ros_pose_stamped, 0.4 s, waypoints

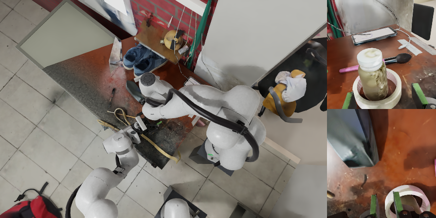R 469 -216 93, -1 1 -100, -39 -92 0, 24. L 391 -162 65, -33 -91 -25, -94 34 1, 77. Camera 215 40 1373, 13 -19 -97, -82 -58 1
right_pose: {position: {x: 0.4688, y: -0.2157, z: 0.0931}, orientation: {x: -0.980, y: 0.201, z: 0.004, w: 0.002}}
right_gripper: {position: 0.0238}
left_pose: {position: {x: 0.3908, y: -0.1622, z: 0.0651}, orientation: {x: 0.456, y: -0.644, z: 0.351, w: 0.504}}
left_gripper: {position: 0.0768}

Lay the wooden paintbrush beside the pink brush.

right_pose: {position: {x: 0.4934, y: -0.1404, z: 0.0808}, orientation: {x: -0.999, y: -0.039, z: 0.003, w: 0.001}}
right_gripper: {position: 0.0235}
left_pose: {position: {x: 0.3222, y: -0.0802, z: 0.1105}, orientation: {x: 0.456, y: -0.644, z: 0.351, w: 0.505}}
left_gripper: {position: 0.0765}
